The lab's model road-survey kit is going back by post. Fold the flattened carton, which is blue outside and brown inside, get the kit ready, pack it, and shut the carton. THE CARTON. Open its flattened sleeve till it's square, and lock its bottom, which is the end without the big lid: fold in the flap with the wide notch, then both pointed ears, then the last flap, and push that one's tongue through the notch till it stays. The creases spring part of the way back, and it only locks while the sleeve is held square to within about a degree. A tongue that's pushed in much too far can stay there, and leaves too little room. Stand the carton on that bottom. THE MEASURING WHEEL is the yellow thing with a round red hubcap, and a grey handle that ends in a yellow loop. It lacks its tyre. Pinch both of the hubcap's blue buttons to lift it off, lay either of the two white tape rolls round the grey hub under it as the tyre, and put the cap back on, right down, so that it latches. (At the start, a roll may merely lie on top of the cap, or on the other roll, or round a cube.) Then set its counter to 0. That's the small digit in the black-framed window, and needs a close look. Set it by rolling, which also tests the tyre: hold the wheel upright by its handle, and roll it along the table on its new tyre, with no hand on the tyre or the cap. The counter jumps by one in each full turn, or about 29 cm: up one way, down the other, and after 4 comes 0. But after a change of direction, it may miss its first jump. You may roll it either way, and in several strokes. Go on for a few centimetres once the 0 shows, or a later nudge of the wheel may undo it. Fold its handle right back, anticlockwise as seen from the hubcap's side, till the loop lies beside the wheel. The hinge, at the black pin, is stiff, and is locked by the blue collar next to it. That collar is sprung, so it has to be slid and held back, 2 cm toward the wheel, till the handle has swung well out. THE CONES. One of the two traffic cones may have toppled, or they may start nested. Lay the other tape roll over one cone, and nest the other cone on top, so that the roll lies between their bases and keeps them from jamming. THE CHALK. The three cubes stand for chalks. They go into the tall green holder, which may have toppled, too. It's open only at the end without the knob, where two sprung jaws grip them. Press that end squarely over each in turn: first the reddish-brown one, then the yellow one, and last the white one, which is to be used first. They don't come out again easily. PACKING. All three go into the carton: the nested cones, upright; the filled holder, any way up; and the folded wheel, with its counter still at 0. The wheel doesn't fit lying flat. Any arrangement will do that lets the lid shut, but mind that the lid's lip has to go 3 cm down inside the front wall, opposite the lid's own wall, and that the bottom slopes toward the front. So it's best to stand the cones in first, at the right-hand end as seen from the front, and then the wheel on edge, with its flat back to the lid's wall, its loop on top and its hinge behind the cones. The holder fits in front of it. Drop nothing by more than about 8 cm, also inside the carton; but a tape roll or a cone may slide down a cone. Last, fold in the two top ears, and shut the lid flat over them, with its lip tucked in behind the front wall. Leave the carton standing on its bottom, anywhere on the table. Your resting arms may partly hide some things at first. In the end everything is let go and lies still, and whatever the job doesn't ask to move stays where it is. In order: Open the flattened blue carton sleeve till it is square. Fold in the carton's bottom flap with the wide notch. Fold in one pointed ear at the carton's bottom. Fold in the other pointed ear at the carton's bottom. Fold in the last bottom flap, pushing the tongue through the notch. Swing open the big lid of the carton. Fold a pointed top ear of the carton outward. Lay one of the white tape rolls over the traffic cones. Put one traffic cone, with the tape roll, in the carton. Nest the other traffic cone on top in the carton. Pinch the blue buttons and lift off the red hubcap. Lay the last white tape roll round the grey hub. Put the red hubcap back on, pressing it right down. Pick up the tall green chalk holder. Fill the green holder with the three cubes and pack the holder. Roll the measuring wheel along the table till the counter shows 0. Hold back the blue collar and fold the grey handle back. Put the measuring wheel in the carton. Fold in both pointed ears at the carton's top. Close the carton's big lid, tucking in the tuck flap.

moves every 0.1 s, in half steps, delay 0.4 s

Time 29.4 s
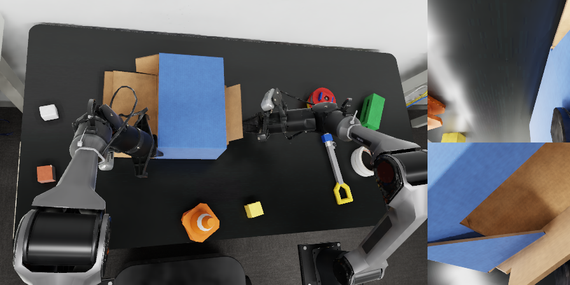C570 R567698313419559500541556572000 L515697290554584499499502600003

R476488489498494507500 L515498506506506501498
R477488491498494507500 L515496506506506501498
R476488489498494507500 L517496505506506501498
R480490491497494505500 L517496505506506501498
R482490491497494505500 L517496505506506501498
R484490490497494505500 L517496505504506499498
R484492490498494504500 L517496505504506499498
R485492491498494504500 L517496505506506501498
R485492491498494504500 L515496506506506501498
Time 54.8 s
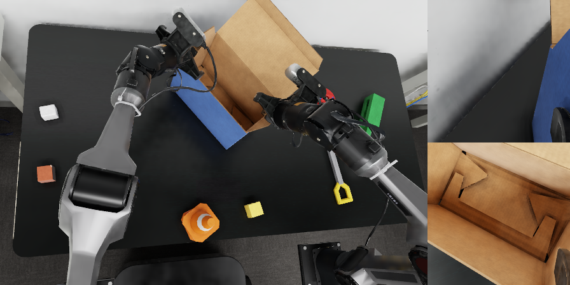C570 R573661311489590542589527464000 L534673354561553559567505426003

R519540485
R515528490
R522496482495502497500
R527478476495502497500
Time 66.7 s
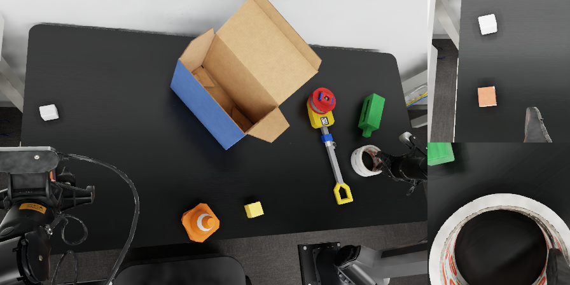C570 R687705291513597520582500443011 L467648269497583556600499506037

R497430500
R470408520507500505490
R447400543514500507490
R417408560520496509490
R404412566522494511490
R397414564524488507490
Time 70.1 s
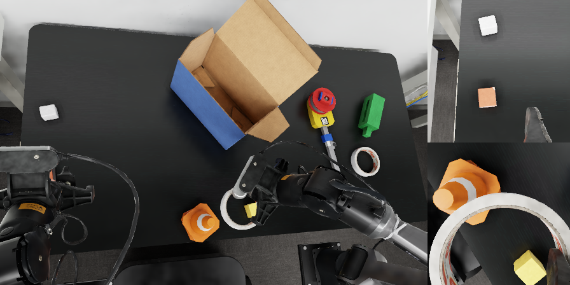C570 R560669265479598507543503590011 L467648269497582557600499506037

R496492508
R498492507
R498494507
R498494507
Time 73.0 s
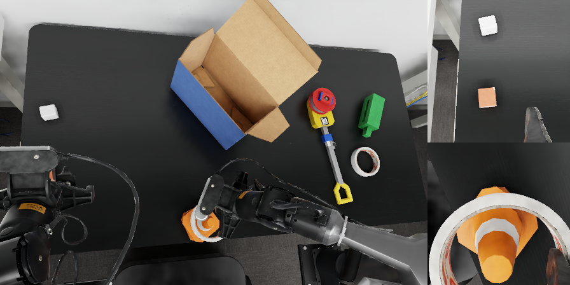C570 R547682260478597507531500595011 L467648269497582557600499506038

R499530493
R499528493
R501528494
R501526494
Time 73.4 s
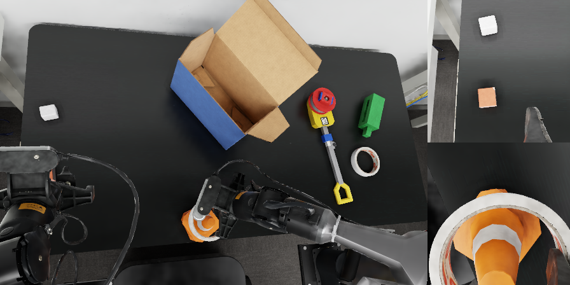C570 R547687260478597507531500595011 L467648269497582557600499506038

R502520493499498498514
R502516493499498498510
R503512495499498498507
R502512493
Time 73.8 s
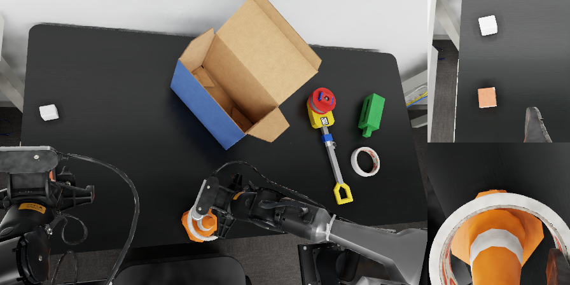C570 R546689260478597508531500595011 L467648269497582557600499506038

R502512493
R504512492
R502510493
R502510493
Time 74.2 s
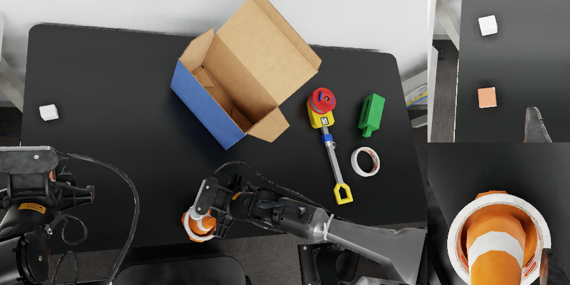C570 R546690260478597508531500595021 L467648269497582557600499506038

R502510493
R502510493
R502510493
R502510493
R502508493
R502504496
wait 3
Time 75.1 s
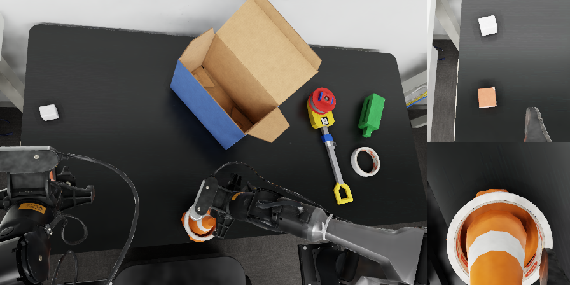C570 R547691260478597507531500595021 L467648269497582557600499506038

R500464497
R500428497
R501400494500496503500
R499388493498492507500
R498408478495476519511
R495426468491460530511
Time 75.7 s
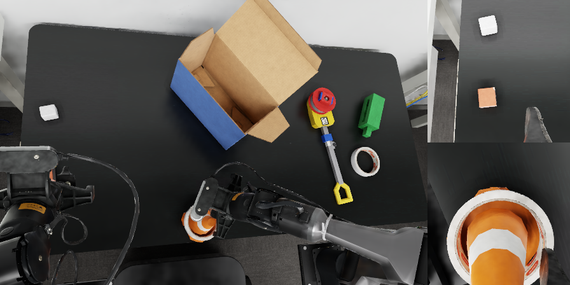C570 R547690260479597507530500595021 L467648269497582557600499506038

R493444472499450540516
R491454479505448545510
R508486475509446536506
R527516467510442525500
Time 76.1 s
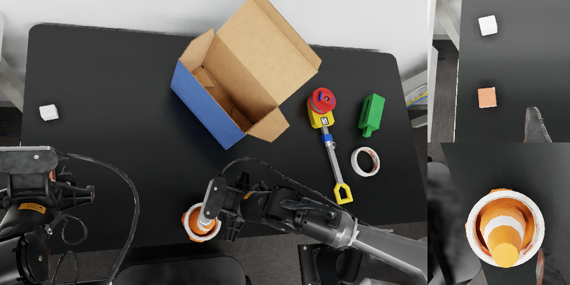C570 R546674257471596502519504598031 L467648269497582557600499506038

R525518474509460514500
R513506487505480509500
R500490500502496506500
R498488504
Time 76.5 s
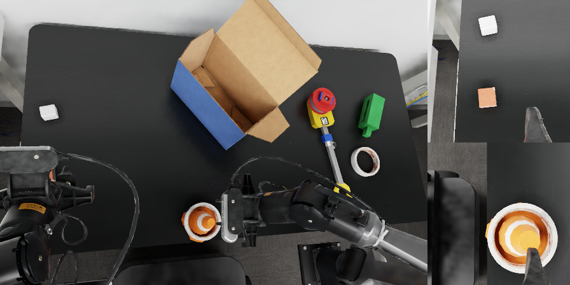C570 R547671253455589493491504600041 L467648269497582557600499506038

R498488504
R498488504
R500488503
R500488503
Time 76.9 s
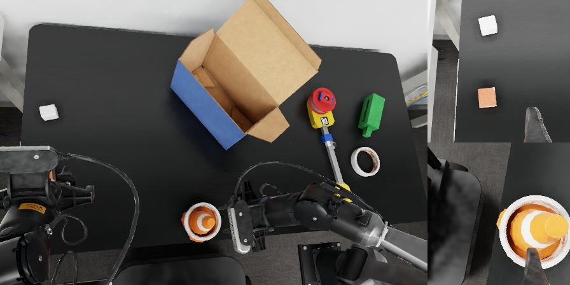C570 R550674250453588488477501597041 L467648269497582557600499506038

R498488504
R500490503
R500490503
R497490503
R498490501
R500490503
R487508500
R480522498
R476530496
R482524494
R483520495
R486518496
R486520496
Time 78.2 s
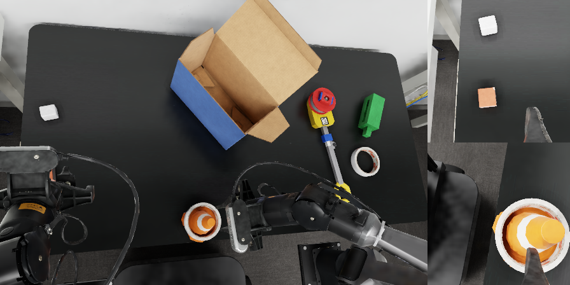C570 R548676250452587489478500598041 L467648269497582557600499506038

R488518495
R488516495
R489514496
R489514496
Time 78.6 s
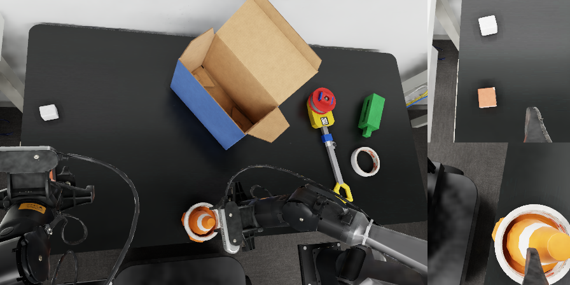C570 R546680250452587490478500598041 L467648269497582557600499506038

R492512496
R495508497
R497504497
R497502497
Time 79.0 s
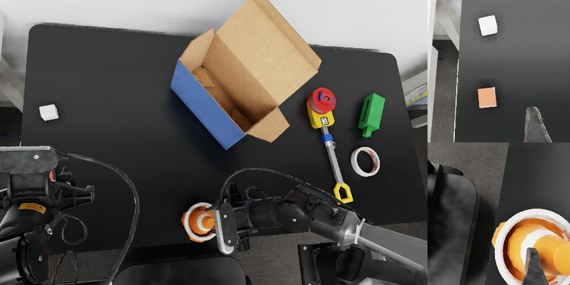C570 R544682249452587490478500598041 L467648269497582557600499506038

hold
hold
R499500498498500501494
R499500498498502501494
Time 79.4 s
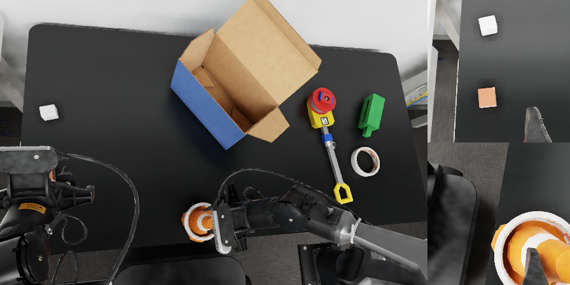C570 R544684249452587490478500598041 L467648269497582557600499506038

R499500498498502501488
R500500497498500501488
R500500497498500501488
R500500497500500500488
R502500499499500498494
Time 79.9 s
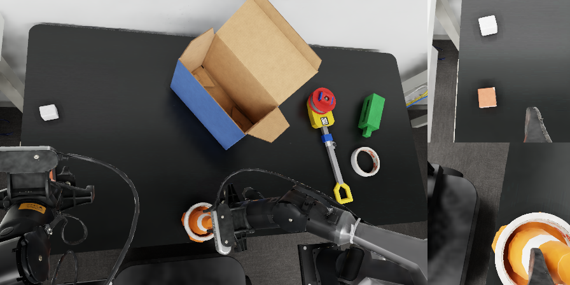C570 R543684249451587489478500598034 L467648269497582557600499506038

R500500500497502500494
R500482500499502498494
R502464499499500498504
R502448499
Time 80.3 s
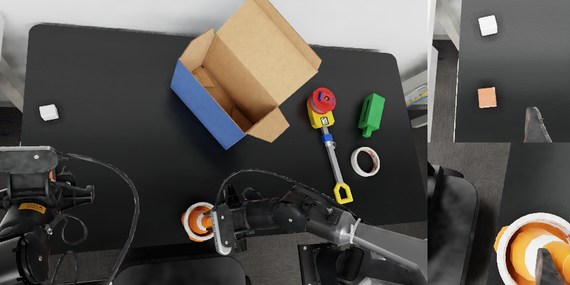C570 R543684249451587489478500598027 L467648269497582557600499506038

R499434498
R496448498
R497466500
R498478501
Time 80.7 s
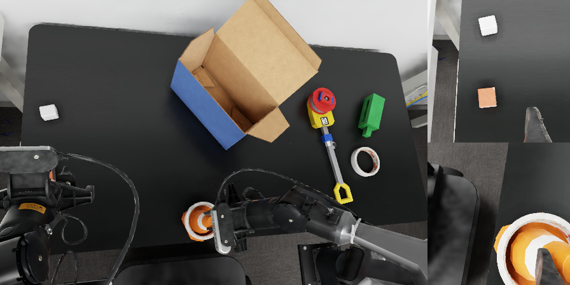C570 R544682249452587489478500598027 L467648269497582557600499506038

R497480500
R496480501
R496480501
R496480501
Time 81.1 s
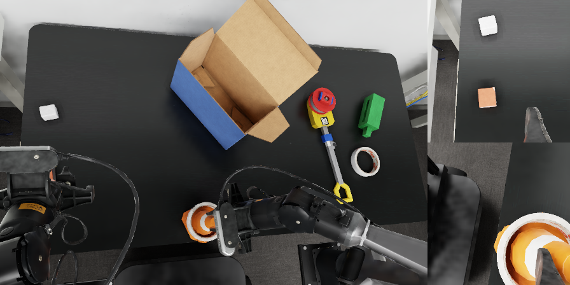C570 R544678248453587488478501598027 L467648269497582557600499506038

R496482501
R496480501
R496484501
R497486500
R498488501
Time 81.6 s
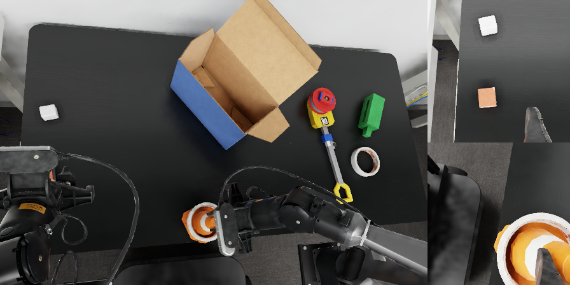C570 R544677248453588488478501598027 L467648269497582557600499506038

R498488501
R498488501
R497488500
R497488500
R497490500
R498492501
R498492501
R498494501
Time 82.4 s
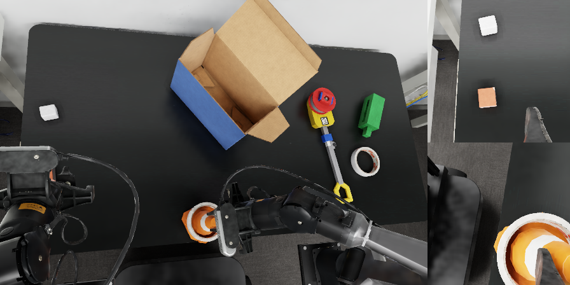C570 R544676248453587488478501598027 L467648269497582557600499506038

R498494501
R498496501
R498496501
R498496501
R498496501
R497496500
R497496500
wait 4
R502464499
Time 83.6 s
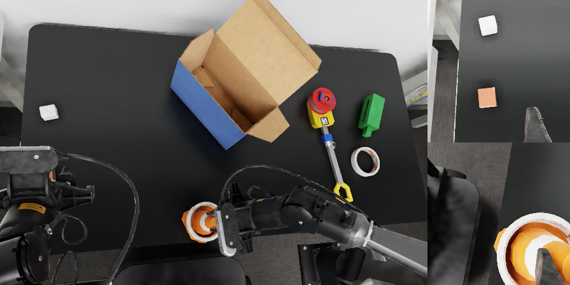C570 R543675249452587489478501598027 L467648269497582557600499506038

R502428499
R503402500
R504398499
R501404520500514503500
R497408541502528506500
R495420569500548510500
R494430590499562511500
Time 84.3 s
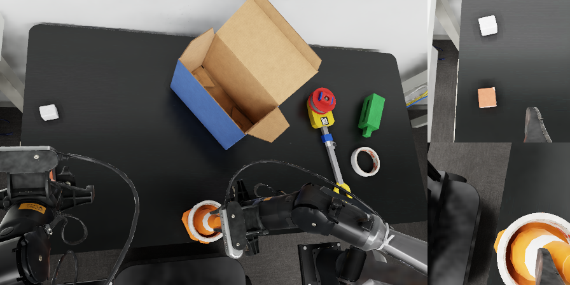C570 R543662249451587489478500597027 L467648269497582557600499506038

R496446596495570512500
R499458594490574513500
R503470601492574512500
R503476614497574513500
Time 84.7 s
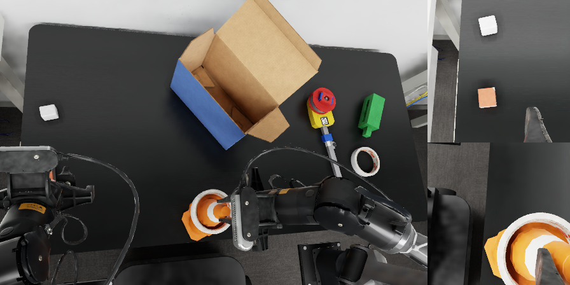C570 R542649255447585498494499600027 L467648269497582557600499506038

R508470630513562510500
R516464639528550506500
R530456641535540502500
R540452638538538500500
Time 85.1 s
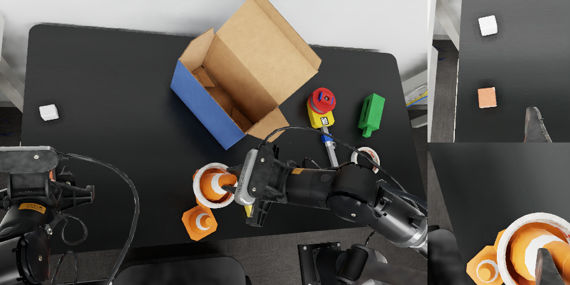C570 R543641270445582516533504594027 L467648269497582557600499506038

R554466626526548500500
R562482617514558501500
R566504596499566508500
R568522576489570512500
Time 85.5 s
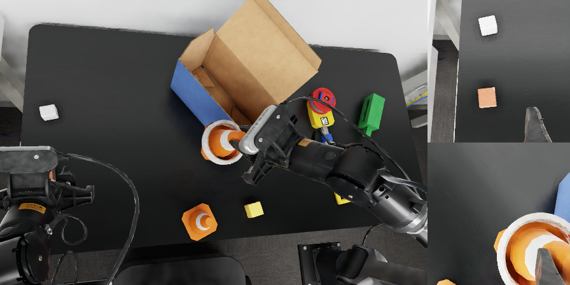C570 R547635290452578541558493581027 L467648269497582557600499506038

R565534558483570517500
R562538550481570518500
R541528534489548512500
R521516522495526507500
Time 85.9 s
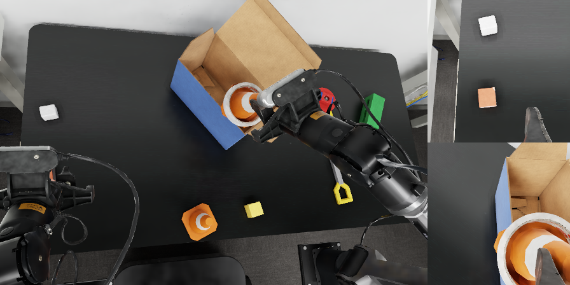C570 R557632307467574559581490558027 L467648269497582557600499506038

R506508511500508500500
R502504509
R502506509
R500504510
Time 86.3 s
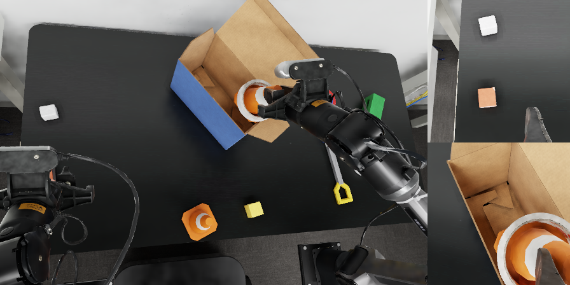C570 R566637313482577561596501527027 L467648269497582557600499506038

R500504510
R499506508
R501506507
R501508507
R501508507
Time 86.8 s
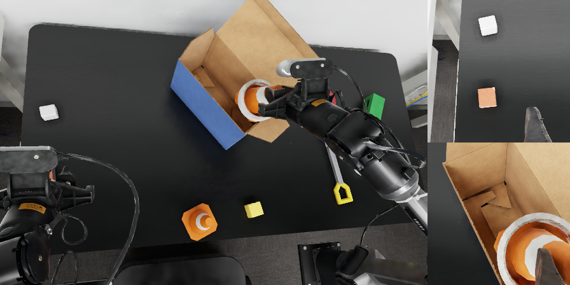C570 R566636313482577561597502526027 L467648269497582557600499506038

R501508507
R501508507
R502526522495498497500
R505544535491496495500
R503562539486494493500
R496572537484492493500
R491576530483494495500
R489580527485494497500
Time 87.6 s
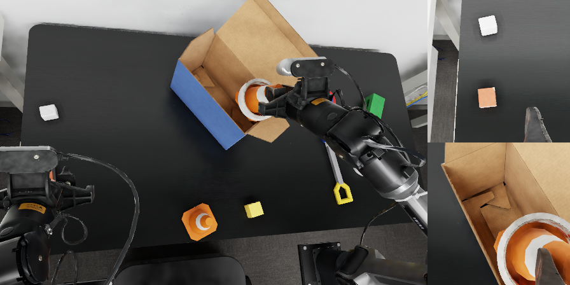C570 R567638314483578560597502525027 L467648269497582557600499506038

R489580522489496499500
R490582519492496499500
R492586512
R495588509
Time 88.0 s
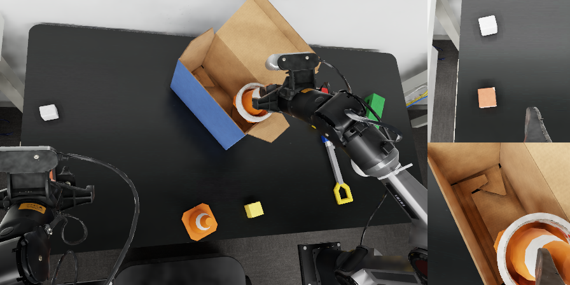C570 R567649319486584552596500526027 L467648269497582557600499506038

R498562507
R499554508
R500550510
R500552510
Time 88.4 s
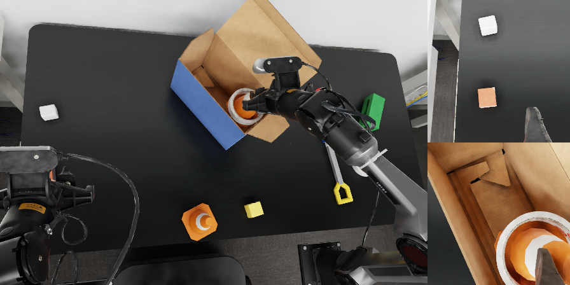C570 R566660320486587547596501528027 L467648269497582557600499506038

R501542507
R502538506
R502534506
R502534506
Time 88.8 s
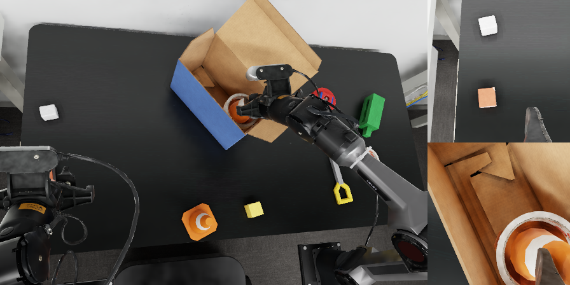C570 R566668321485587547596501528027 L467648269497582557600499506038

R502534506
R501534504
R501532504
R501532504
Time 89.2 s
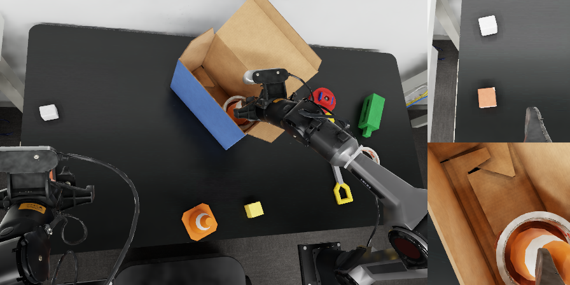C570 R566673321485587547596501528027 L467648269497582557600499506038

R503528503
R503522503
R503516503
R503514503502500499519
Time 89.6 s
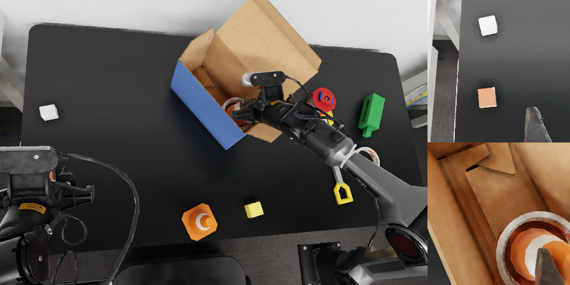C570 R566676321485587547596501528027 L467648269497582557600499506038

R503514503502500499519
R503514503500498500511
R500516500
R502516499
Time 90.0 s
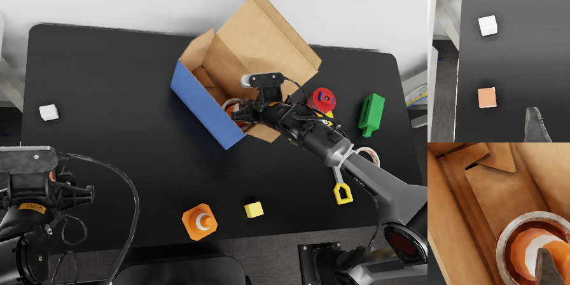C570 R566677321485587547596501528030 L467648269497582557600499506038

R502516499
R503518497
R503516497
R503516497
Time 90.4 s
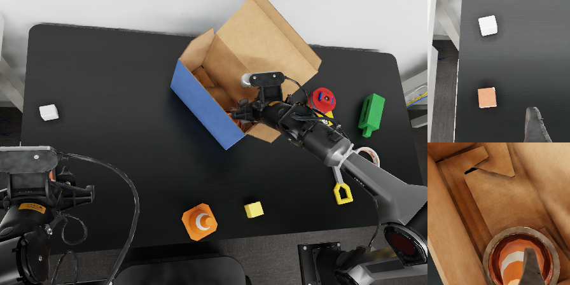C570 R566676322485586549596501527045 L467648269497582557600499506038

R503518497
R503518497
R503518497
R503518497
R503518497
R504514499
R502512499
R502508499
R500506500
R500506500
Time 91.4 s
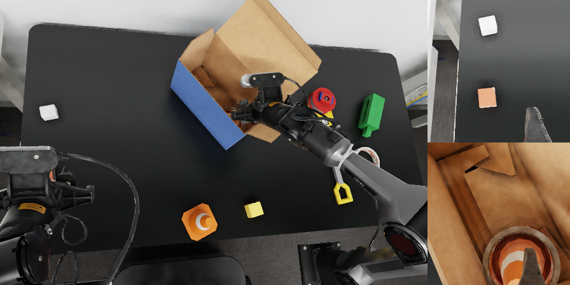C570 R566677322485586548596501528045 L467648269497582557600499506038

R500506500
R500506500
R500504500
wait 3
R503464495503500500500
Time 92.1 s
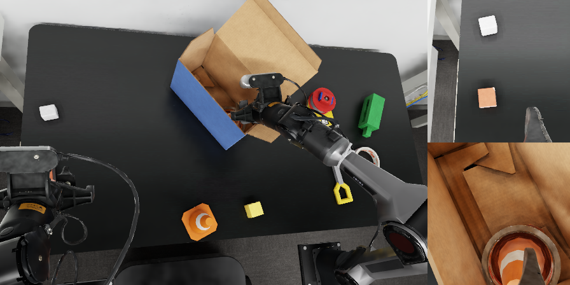C570 R566678321485586548596501528045 L467648269497582557600499506038

R504426489506500501500
R506392485508502501500
R503370485511502504500
R488388473506504513500
R476414461498508523500
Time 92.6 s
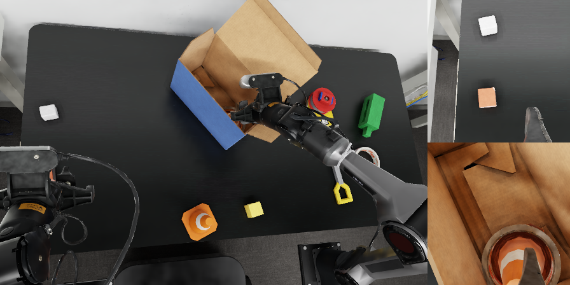C570 R566677321485587548596501528045 L467648269497582557600499506038

R448458434485510535500
R428488415476512546500
R424506404481492536500
R429514403492472522500
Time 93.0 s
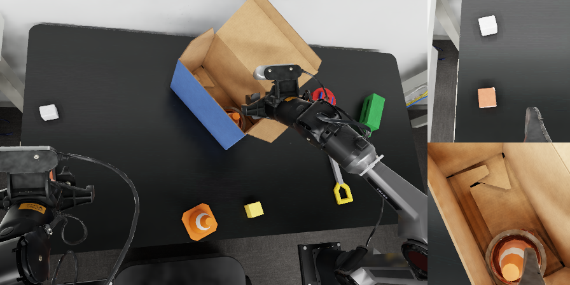C570 R566661319483584552596504526045 L467648269497582557600499506038

R444512419510450502500
R458510433520438489500
R467508441524432485500
R472510443524432483500
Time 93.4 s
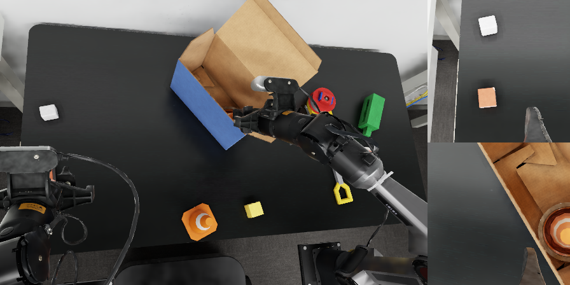C570 R557660307467584543594525523045 L467648269497582557600499506038

R469512430523430487500
R466516417518428490500
R465520394507432499500
R464522377498436504500
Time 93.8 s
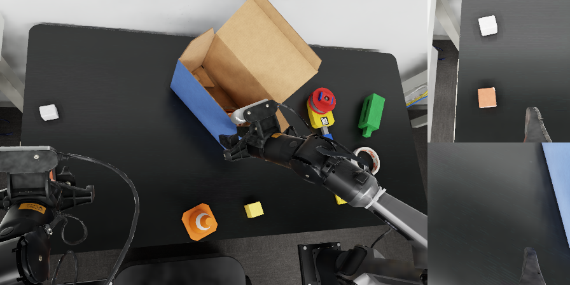C570 R550664295458584536580515558045 L467648269497582557600499506038

R478524368494436505500
R490526368495436504500
R507526383504432499500
R520526398512430495500
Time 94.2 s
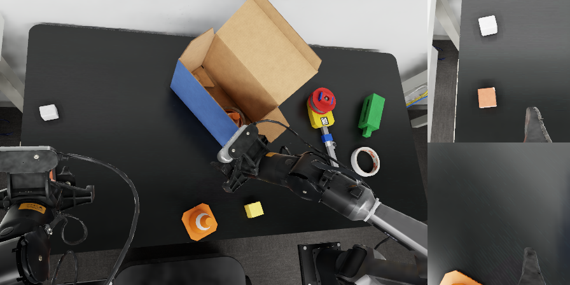C570 R545670279450584521552509585045 L467648269497582557600499506038

R530526413519428492500
R535526420521428491500
R526516443515450493500
R515504467506472498500
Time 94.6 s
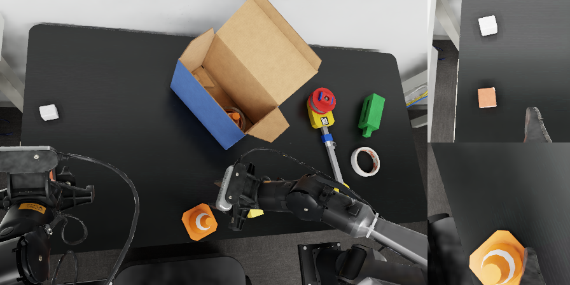C570 R545675262447584504523511597045 L467648269497582557600499506038

R505496483500490500500
R501494489
R502494490
R502494490
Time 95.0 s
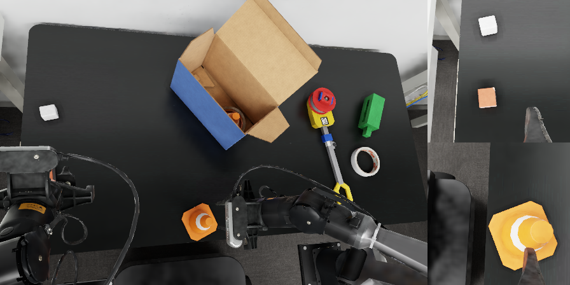C570 R549679251451587495489500599045 L467648269497582557600499506038

R502494490
R502494490
R502494490
R502494490
R501496494
R500498497
